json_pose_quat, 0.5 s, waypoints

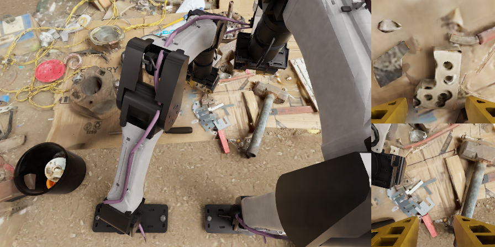R 338 -156 206, 24 -5 -97, -18 -98 0, 33. L 415 -48 19, -1 1 -100, -44 -90 0, 53. Camera 38 -9 573, 39 2 -92, 1 -100 -2
{"right": {"position": [0.338, -0.156, 0.206], "rotation": [0.013, 0.988, -0.089, 0.124], "gripper": 0.033}, "left": {"position": [0.415, -0.048, 0.019], "rotation": [0.001, -0.975, 0.224, 0.008], "gripper": 0.053}}

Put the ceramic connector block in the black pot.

{"right": {"position": [0.337, -0.156, 0.206], "rotation": [0.013, 0.988, -0.090, 0.124]}, "left": {"position": [0.420, -0.051, 0.014], "rotation": [-0.001, -0.975, 0.224, -0.002]}}
